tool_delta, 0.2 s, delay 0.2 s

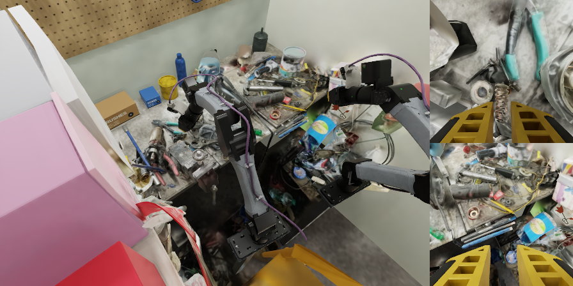R 449 575 637, -17 66 74, 98 1 21, 22. L -133 749 624, -44 90 5, 38 13 91, 12. Camera 827, 0 81 58, 100 0 0

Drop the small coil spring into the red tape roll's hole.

R500500500500500500501 L491548452493503519497
